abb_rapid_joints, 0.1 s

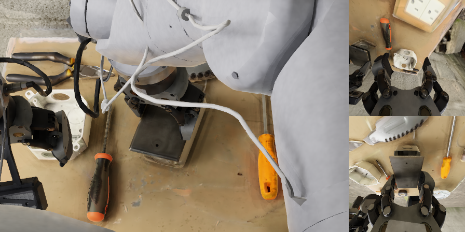R joints 7 -103 -58 -56 97 41 22, 419 9 64, -1 0 -100, -20 -98 0, 63. L joints 3 -52 29 -96 126 -46 15, 358 172 78, 4 -10 -99, -20 97 -10, 82. Camera -4 -180 979, 41 18 -89, 11 -98 -14
T_ROB_R: MoveAbsJ [6.6,-102.8,-58.2,-55.9,96.6,40.6,21.7], vmax, fine, tool0;
T_ROB_R: g_MoveTo 63.1;
T_ROB_L: MoveAbsJ [3.4,-51.5,28.9,-96.1,126.0,-45.8,15.0], vmax, fine, tool0;
T_ROB_L: g_MoveTo 82.1;

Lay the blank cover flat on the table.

T_ROB_R: MoveAbsJ [11.5,-100.5,-56.5,-68.2,97.5,39.2,15.5], vmax, fine, tool0;
T_ROB_R: g_MoveTo 22.5;
T_ROB_L: MoveAbsJ [4.5,-48.9,28.0,-99.0,115.6,-46.5,6.2], vmax, fine, tool0;
T_ROB_L: g_MoveTo 83.3;
